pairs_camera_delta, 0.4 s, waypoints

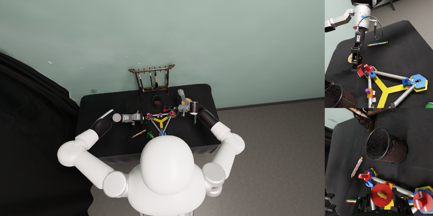R 38 3 1271, -73 0 69, 68 10 72, 41. L -117 81 1202, 82 5 57, 4 99 -14, 32. Camera 1267, -2 -44 -90

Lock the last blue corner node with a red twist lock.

R: position x=-38 y=+50 z=-47 rotation rx=-11.1 ry=-21.2 rz=+8.5 grip=-41 | L: position x=+4 y=+33 z=-12 rotation rx=+2.1 ry=+13.8 rz=-15.3 grip=+1
